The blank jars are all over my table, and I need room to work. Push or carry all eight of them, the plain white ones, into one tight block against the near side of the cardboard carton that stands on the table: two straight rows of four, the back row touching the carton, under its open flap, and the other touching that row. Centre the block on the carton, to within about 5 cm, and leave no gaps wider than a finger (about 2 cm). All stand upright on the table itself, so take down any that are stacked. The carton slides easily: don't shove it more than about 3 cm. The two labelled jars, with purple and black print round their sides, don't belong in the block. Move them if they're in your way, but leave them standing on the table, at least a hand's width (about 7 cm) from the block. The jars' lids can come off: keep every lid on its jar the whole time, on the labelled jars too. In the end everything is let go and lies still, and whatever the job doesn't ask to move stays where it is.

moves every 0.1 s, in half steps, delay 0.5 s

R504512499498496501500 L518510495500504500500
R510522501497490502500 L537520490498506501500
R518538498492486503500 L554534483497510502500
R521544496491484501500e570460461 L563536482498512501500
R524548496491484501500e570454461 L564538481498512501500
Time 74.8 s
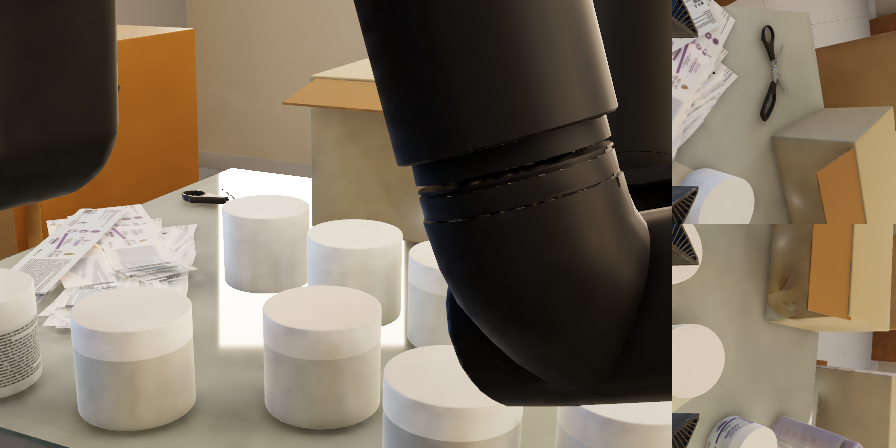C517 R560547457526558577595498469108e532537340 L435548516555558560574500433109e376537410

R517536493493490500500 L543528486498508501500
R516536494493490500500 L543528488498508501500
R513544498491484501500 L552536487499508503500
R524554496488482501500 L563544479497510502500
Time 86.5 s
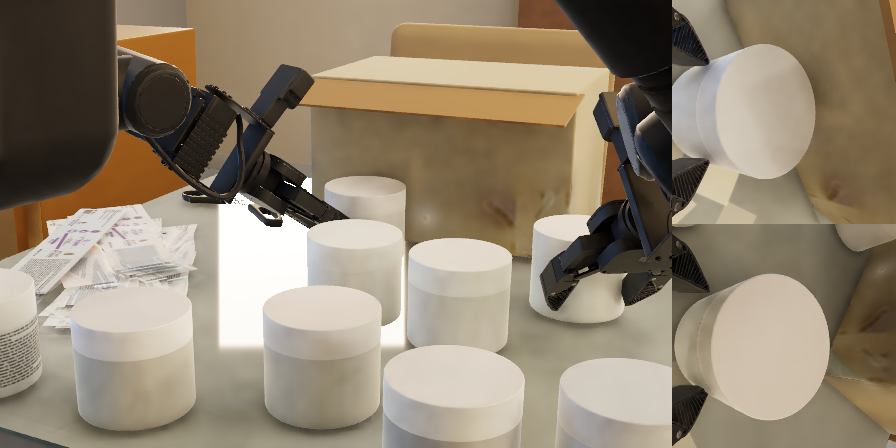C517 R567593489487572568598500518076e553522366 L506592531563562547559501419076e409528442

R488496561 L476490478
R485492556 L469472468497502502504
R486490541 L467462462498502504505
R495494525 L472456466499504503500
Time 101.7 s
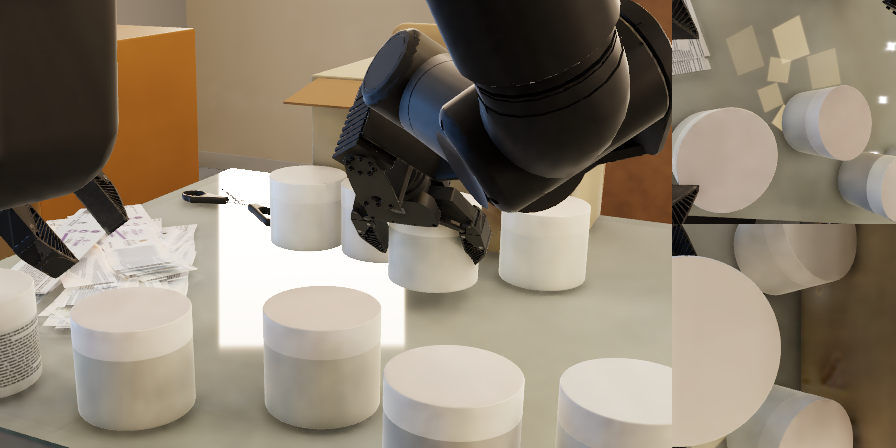C517 R531590506528573563591499460099e532526386 L451574444561578489480502402107e339486432

R507488514 L483516482498504504500
R509488513 L483516482498504504500
R504490514 L483516482498504504500
R502488513 L486514486
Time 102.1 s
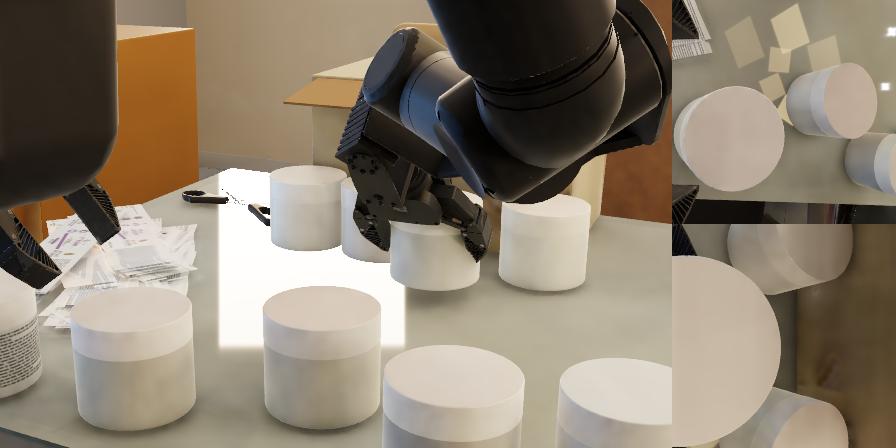C517 R531590508527573563592500460099e532525388 L450575441560579487477502403107e339484432

R502488511 L487512492
R503488508e512490504 L488510496
R503488508e512490504 L488510496
R509490506 L491510497
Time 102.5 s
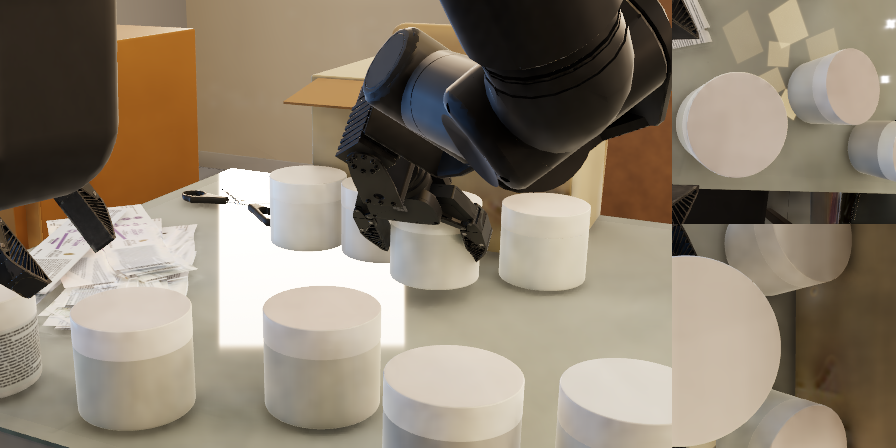C517 R531590509528573563592499460099e533523389 L449576438559579485474502404107e339483432

R506496501 L493508497
L496504501
L497504499
hold
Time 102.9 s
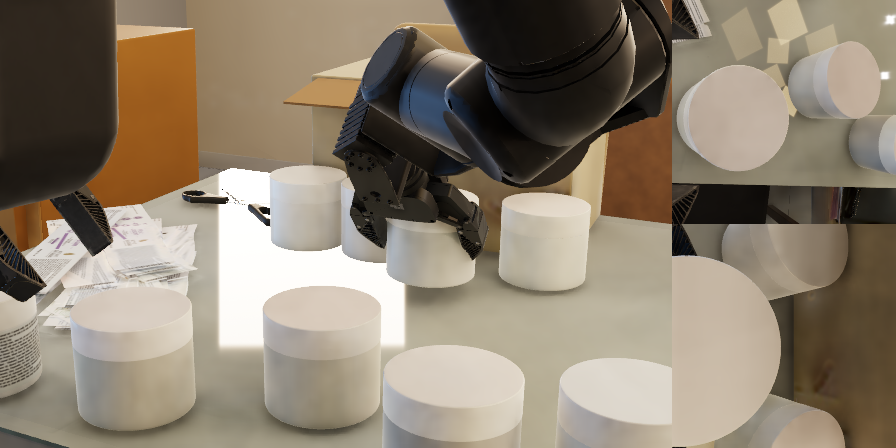C517 R531589510528572563592500460099e533522390 L448576437559579484473501404107e339483432

hold
hold
hold
R507516517
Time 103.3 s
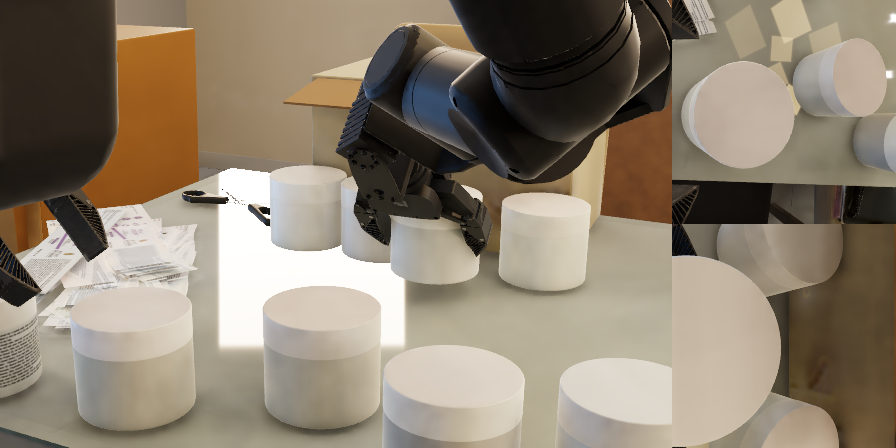C517 R532589510528572563591500460099e534522390 L448577437558580484473500404107e339483432

R512532533
R513532534
R512524533
R509512521499500498514 L512512497
R503506505499500498510 L522526493
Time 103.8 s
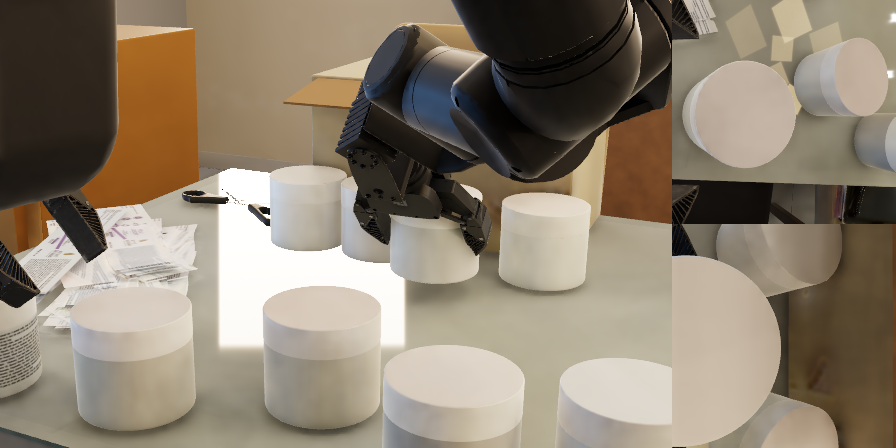C517 R532589511528572564592500460099e533521392 L448577437558580484473500404107e339483432

R495502489500498500509 L537540487
R488510472498498501505e525508481 L544550487
R488516465e526508478 L545544484
R484510451 L540538488
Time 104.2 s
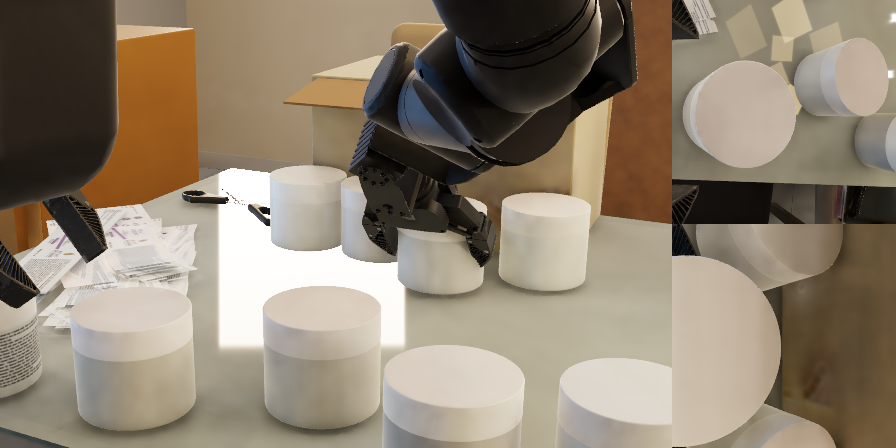C517 R535594518528572564591500460100e529518397 L449579437558580485473501404107e340489430

R473504434 L537538490
R477516443 L524526493
R483518456496500501467 L520520494
R485510460496500501467 L519522497
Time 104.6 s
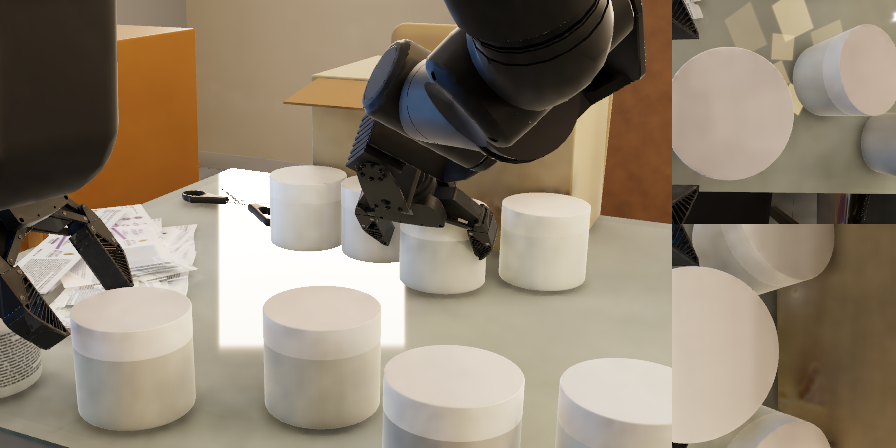C517 R533592515528571565592500460108e532520394 L456589434558580485473501404107e344503426

R491512479496498501471 L516514494500502500460
R505516504496500501485 L506504498500502500460
R517514529 L504498502500500500460
R523510545 L501496502500500500460
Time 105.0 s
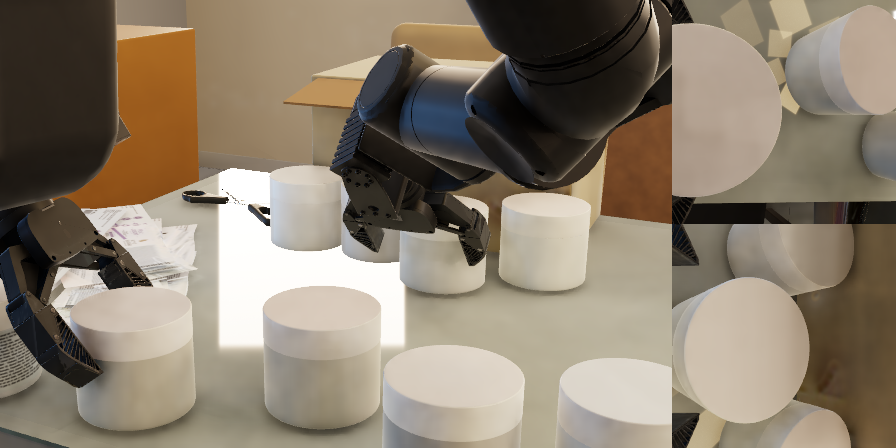C517 R530591507529571565591500460104e536522389 L461594433558580485474501404107e348511424

R527508547 L502488503500500500460
R524508544 L503480505500498500460
R518510531 L511468517
R513508520 L518460527502496496490
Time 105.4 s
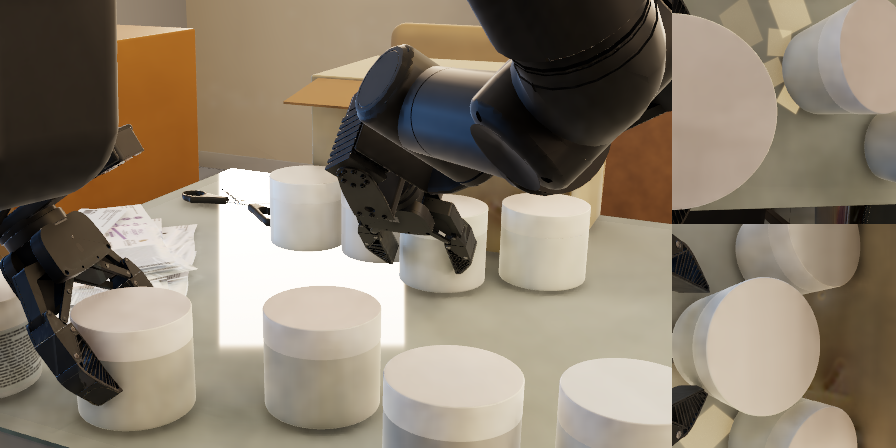C517 R530592510528571564592501460076e534521391 L463596432558580484473500404099e350514424

R502498492e516492499 L526464545502492496490
R492486467e540504473 L532470555502488496490
R497482445499492498504 L536474560502488496490
R497486430497490499505 L532478555502490496490
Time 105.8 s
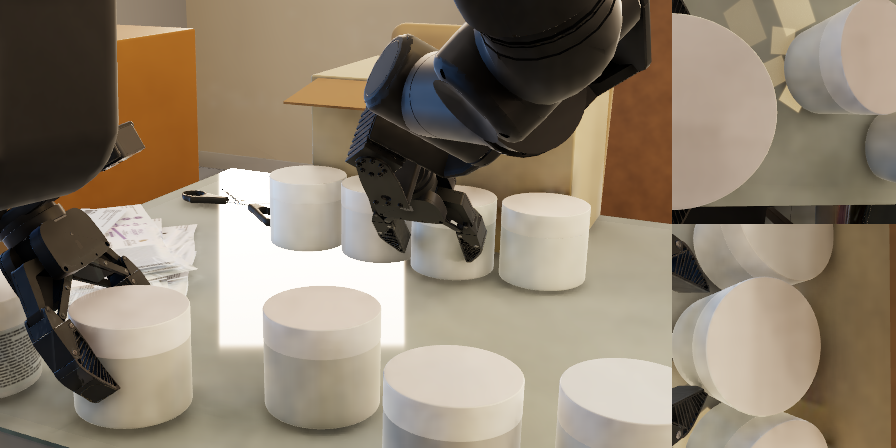C517 R535591519528571564592500460076e532517397 L463593433557581484475499403099e351514425

R502494424496492501500 L529482550503490498490
R503494426496488501511 L528484549503490498490e527524504
R513496422497486499509 L529482548502492496490
R518498418497486499507 L528482549502490496490
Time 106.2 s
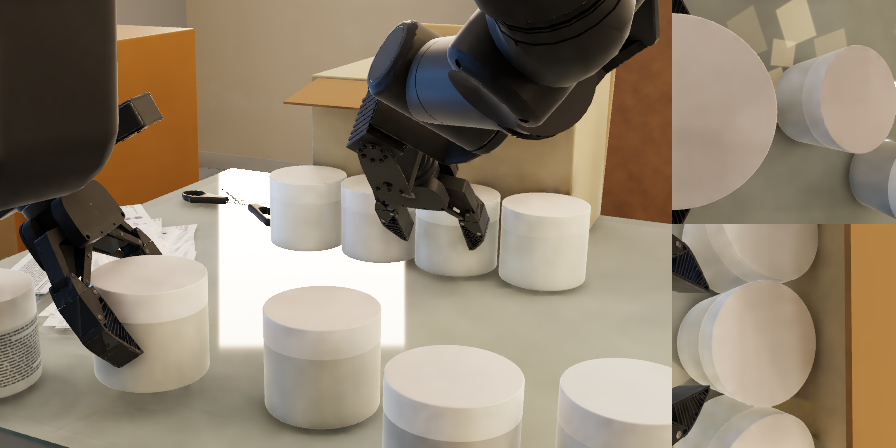C517 R534585513527571565592500461077e538516393 L467589443558581489482499402099e354517426

R510506443496492501500 L521484534501494497490
R510506443496492501510 L522486533501494497490
R509502431497488499509 L523486542502492496490
R519502417496486498508 L528484549502490496490
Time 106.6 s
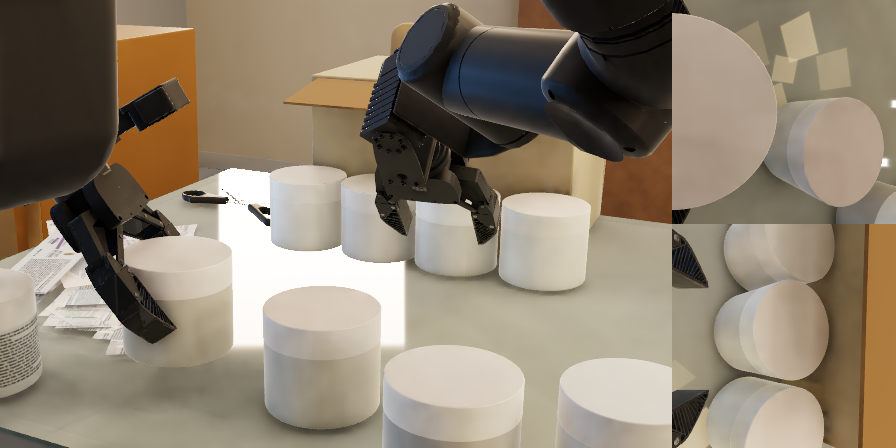C517 R535581502523571567595500468086e548517383 L471588450558581492488500401099e358520428

R510508443496490501500 L519486535503494498490
R510506443496492501509e520494448 L522486536503494498490
R511504430496488501508e526488435 L523488542502492499490
R518504418496486501507 L528486549502490496490
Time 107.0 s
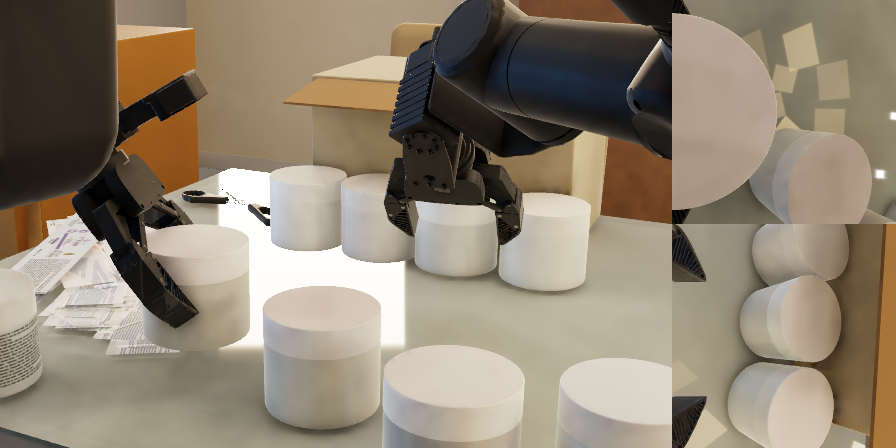C517 R538579491518570569597500475095e557515372 L474587456559581495493499400099e363523429

R514508442497492499500 L521486534502494496490
R513508443497492499500 L519488535503494498490
R511506430496488501500 L523488542502492499490
R522504418496488498500 L528486549502490496490
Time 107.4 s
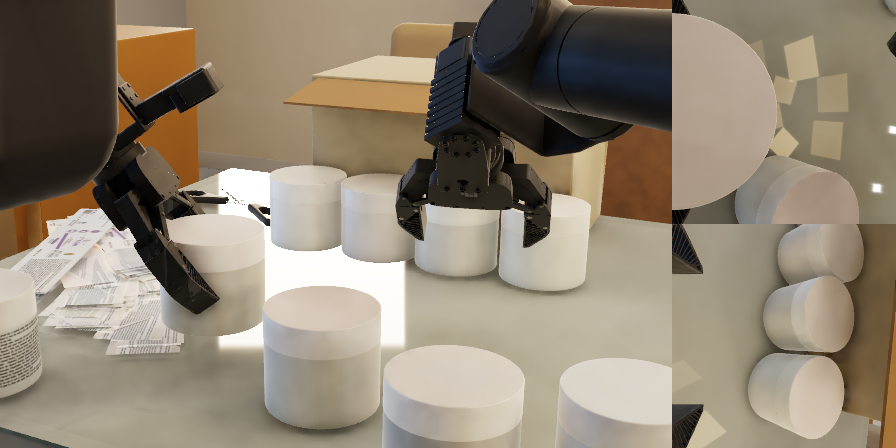C517 R539577479512571570599500483103e563512360 L477587463559581499499500400099e367525431

R513506443497492499500 L521486534502494496490
R512510442496492501500 L519488535503494498490
R514506431496488501500 L524488544502492499490
R521508416496488498500 L529488550502490496490
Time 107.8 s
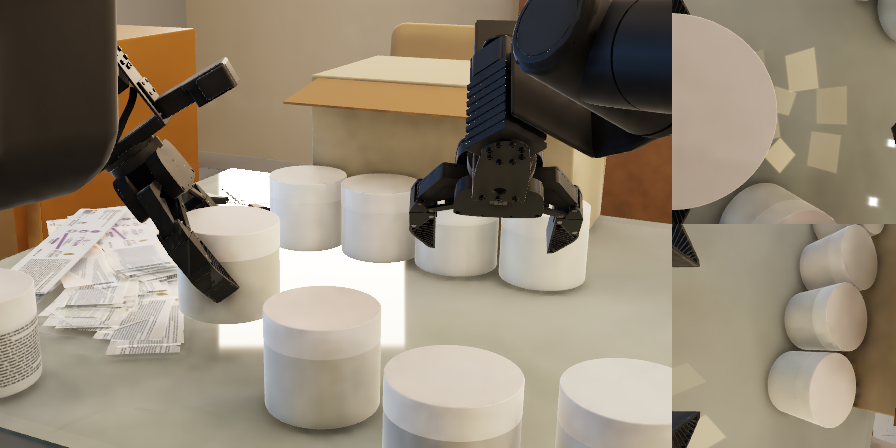C517 R542575468506571570600500491106e569506349 L480587470559581502504500400099e372526433

R513510441496492498500 L521488534502494496490
R511514437494492499500 L519488535503494498490
R513510429496488501500 L523488545503492498490
R520512415494488499500 L527488552502490496490
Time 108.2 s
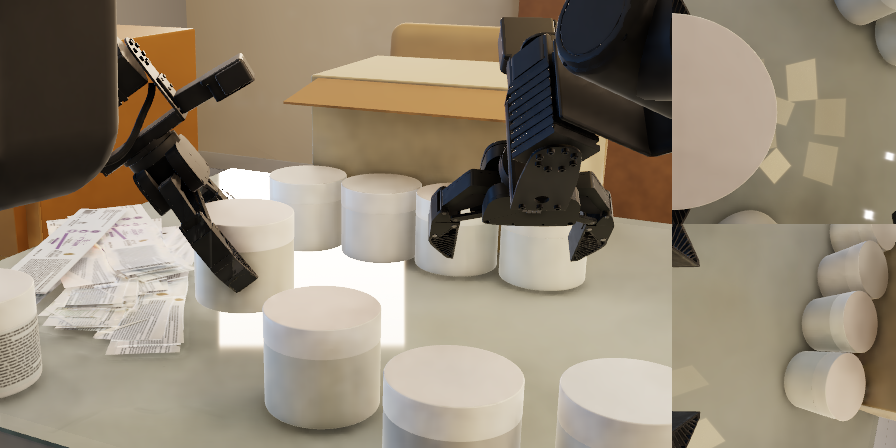C517 R545573455500570571600500500106e573497338 L484587477559581506510500401099e377528435

R514514438494494499500 L519488535501494497490
R513516436493492500500 L518488538503494498490
R512510427496488501500 L523490545503492498490
R522512413494488499500 L528490549503490498490
